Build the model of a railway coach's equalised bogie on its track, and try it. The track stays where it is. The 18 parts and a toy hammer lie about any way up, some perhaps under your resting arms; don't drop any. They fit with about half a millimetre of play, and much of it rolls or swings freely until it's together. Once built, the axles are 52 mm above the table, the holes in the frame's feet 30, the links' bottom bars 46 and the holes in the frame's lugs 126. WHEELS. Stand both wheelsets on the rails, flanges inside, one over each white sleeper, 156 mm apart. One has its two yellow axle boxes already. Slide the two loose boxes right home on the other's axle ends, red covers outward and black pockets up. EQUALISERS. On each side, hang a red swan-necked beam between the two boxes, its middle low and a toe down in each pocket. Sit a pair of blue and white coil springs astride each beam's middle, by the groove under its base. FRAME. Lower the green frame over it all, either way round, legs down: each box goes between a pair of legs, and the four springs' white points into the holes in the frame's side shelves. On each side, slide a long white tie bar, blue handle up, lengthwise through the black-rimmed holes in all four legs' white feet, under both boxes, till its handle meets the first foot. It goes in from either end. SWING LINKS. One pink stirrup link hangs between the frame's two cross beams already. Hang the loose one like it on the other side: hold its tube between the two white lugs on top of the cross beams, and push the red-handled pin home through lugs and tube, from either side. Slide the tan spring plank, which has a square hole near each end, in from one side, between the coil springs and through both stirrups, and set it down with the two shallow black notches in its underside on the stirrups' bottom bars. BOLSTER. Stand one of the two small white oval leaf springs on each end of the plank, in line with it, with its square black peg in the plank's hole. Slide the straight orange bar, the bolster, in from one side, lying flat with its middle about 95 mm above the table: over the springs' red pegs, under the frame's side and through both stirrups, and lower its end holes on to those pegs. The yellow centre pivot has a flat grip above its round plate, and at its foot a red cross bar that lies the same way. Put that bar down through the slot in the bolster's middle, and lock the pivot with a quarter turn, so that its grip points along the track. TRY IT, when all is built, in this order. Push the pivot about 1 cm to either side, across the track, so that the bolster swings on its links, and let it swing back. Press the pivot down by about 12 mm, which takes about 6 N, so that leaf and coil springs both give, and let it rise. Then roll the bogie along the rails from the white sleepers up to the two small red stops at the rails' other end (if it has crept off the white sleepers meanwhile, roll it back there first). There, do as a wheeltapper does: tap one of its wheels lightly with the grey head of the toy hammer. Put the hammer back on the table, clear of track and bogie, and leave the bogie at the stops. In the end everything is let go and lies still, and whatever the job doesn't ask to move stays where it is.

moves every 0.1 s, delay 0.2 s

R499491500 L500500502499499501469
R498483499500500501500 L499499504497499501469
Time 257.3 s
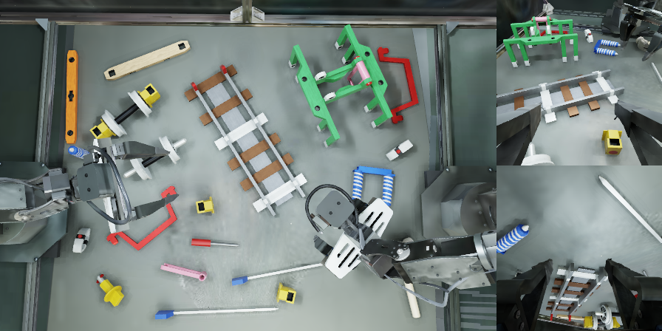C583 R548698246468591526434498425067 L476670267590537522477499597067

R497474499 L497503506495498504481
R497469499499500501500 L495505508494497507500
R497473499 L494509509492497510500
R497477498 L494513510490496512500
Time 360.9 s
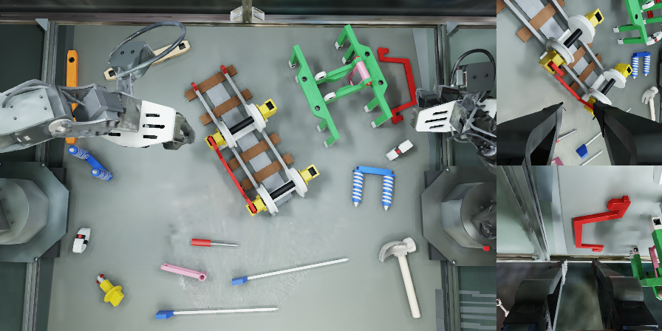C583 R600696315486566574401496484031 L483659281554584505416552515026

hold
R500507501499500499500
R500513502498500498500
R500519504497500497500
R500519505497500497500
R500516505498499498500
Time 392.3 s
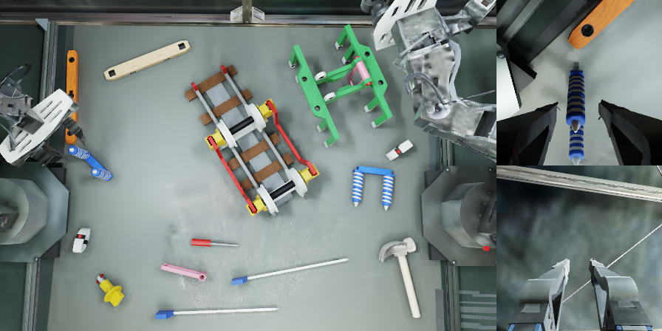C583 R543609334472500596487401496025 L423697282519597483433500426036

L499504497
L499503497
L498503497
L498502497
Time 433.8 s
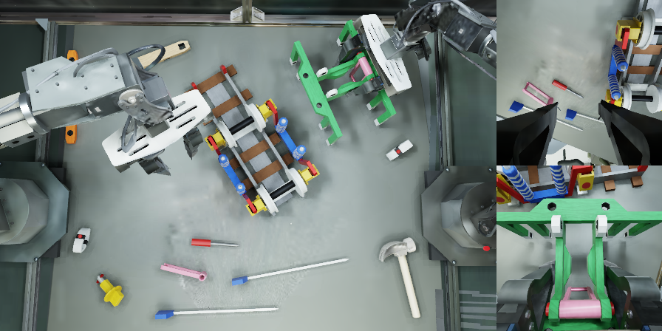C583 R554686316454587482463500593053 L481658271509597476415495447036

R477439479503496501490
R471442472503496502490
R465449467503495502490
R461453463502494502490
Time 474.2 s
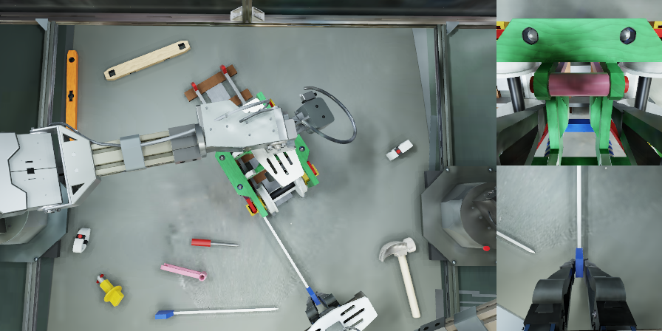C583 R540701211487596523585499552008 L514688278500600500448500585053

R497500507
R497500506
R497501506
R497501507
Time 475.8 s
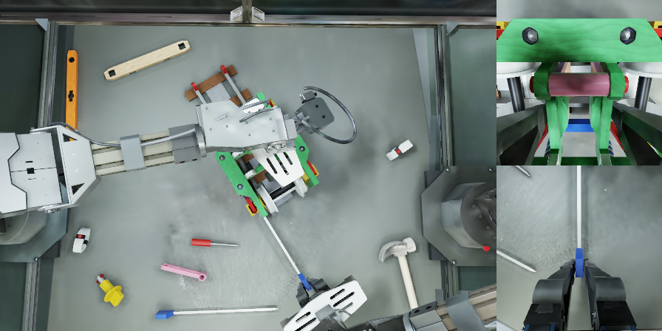C583 R536701218487596523585499552008 L514688278500600501448500585053

R496501507
R497501507
R496501507
R496501507
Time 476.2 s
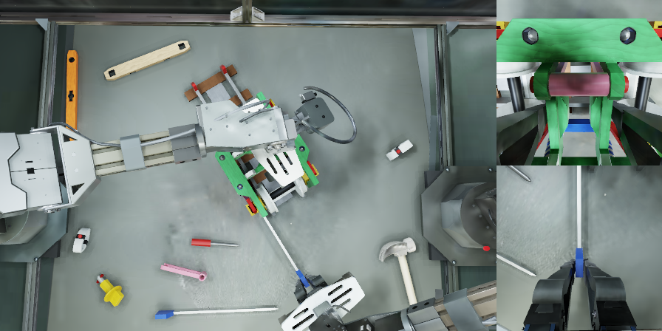C583 R535701219487596523585499552008 L514688278500600501448500585053

R496501507
R496501507
R496501507
R497501506
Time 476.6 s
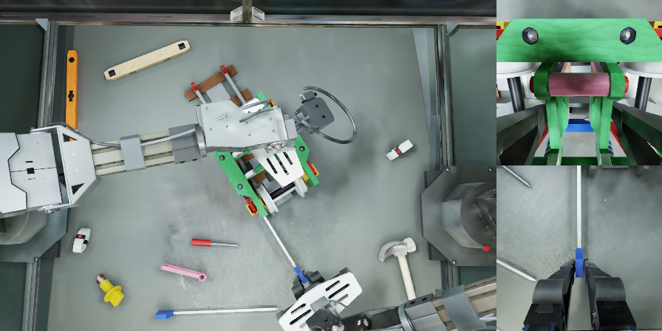C583 R534701221487596523585499552008 L514688278500600501448500585053

R498501504
R499501502
R499501502
R499501502
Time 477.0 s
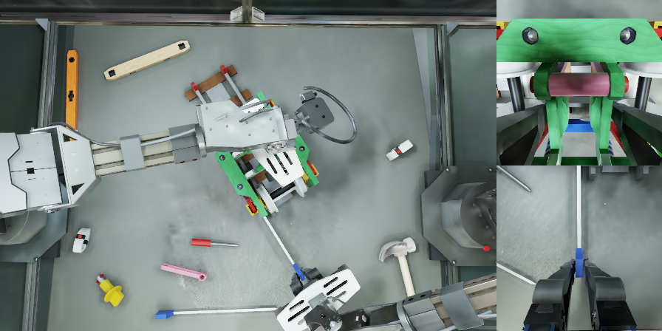C583 R534701222487596523585499552008 L514688278500600501448500585053

R499501502
hold
R498500502
R497501504
R496500505
R496500505
R495501505
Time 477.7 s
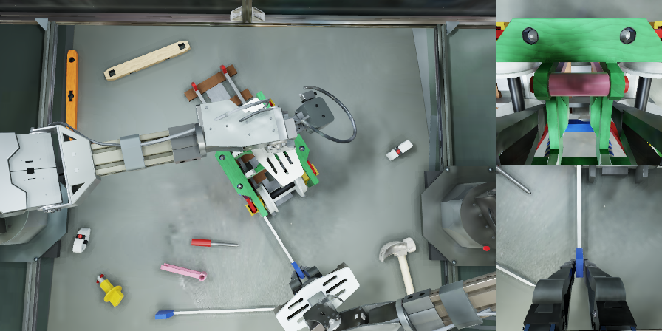C583 R533701223487596523585498553008 L514688279500600501448500585053

R495500505
R495501506
R495501506
R495500506
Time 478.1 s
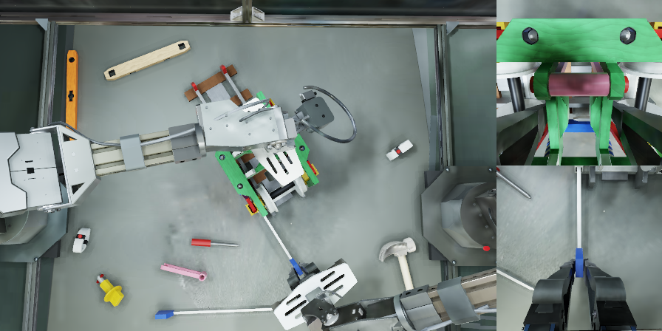C583 R532701225487596523585498553009 L514688279500600501448500585053

R496501505
R495501506
R494501506
R494501507
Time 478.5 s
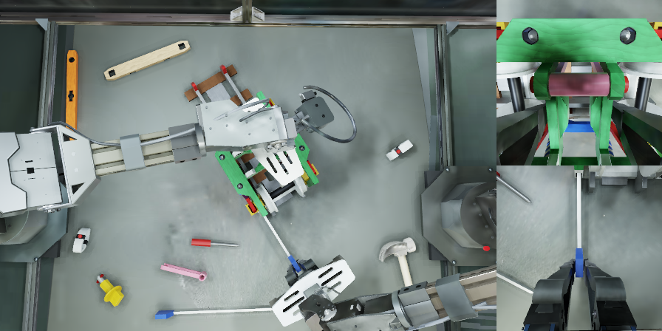C583 R532701226487596523585498553009 L514688279500600501448499585053

R494501508 L501500498
R493500509 L501500498
R493500510 L502500497
R492501511 L502500497
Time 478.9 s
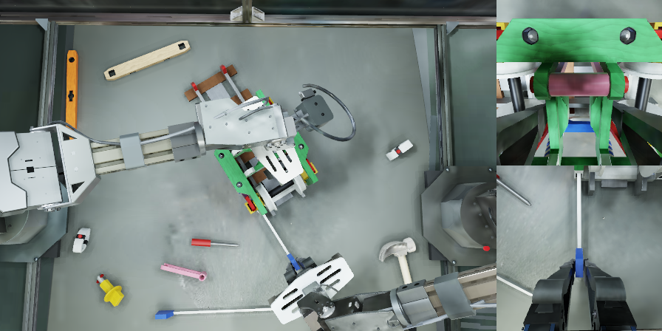C583 R531701227488597523585498553009 L514688280500600501447499585053

R492500512 L502500497
R500500500500500500491 L503500496
R500500500 L503500496
L503500495
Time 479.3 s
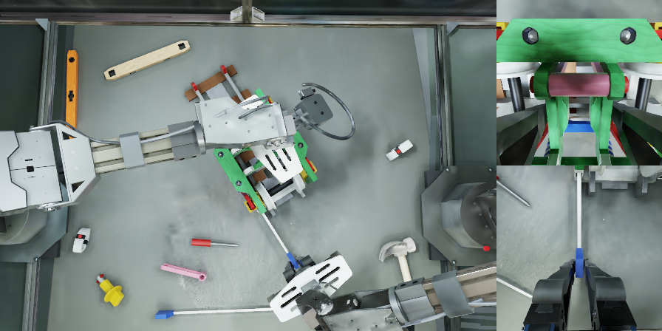C583 R531701227488597523585498553009 L513688280499600501447499585053

L503500495
R500500499 L503500495
R502499497 L503500495
R501499497 L503500495
R503500497 L502501497
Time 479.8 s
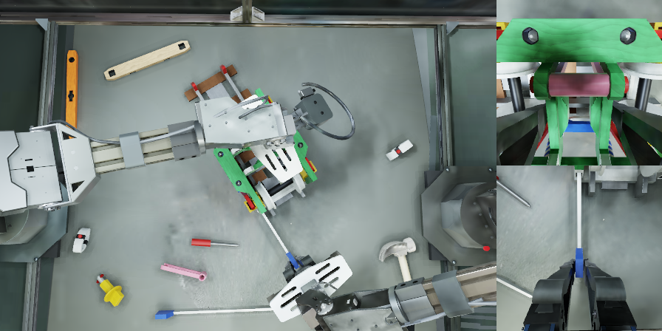C583 R531701227488597523585498553009 L513688280499600501447499585053

R503499494
R503499495 L498500505
R503499494 L498501505
R504499492 L498501505
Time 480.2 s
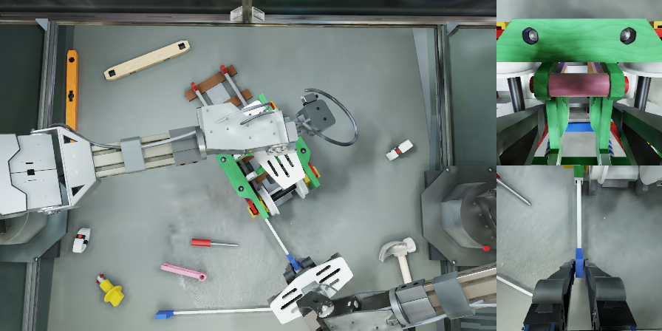C583 R531701227488597523585498553009 L515688277501600501448500585053

R503500492 L497501505
R504500493 L497501505
R503500494 L498501505
R503500493 L498501504
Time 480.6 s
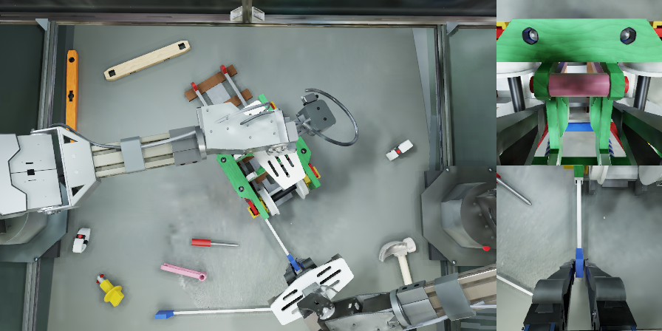C583 R531701226487596523585498553009 L515688277501600500448500585053

R503500494 L498502504
R504501494 L498501504
R504501494 L498501504
R503501495 L498501504
R502500495 L499501503
R503500495 L498501504
R502500495 L498501504
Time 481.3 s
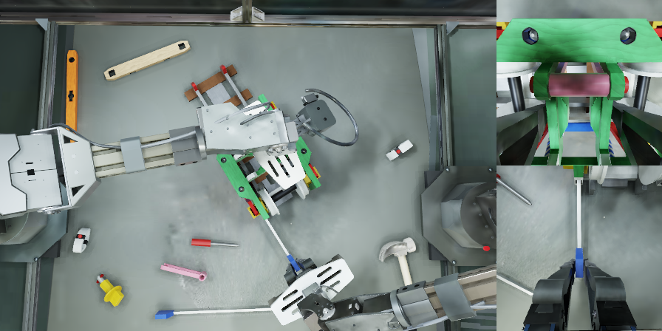C583 R531701226487596524585498552008 L515688277501600500448500585053

R502500495 L498501503
R502500495 L498501504
R502500495499500500492 L498501503
R502500495 L498501503
R502500495 L499501503
R502500495 L499501502
R502500496
R500500502 L502500496
R498499504 L504500492
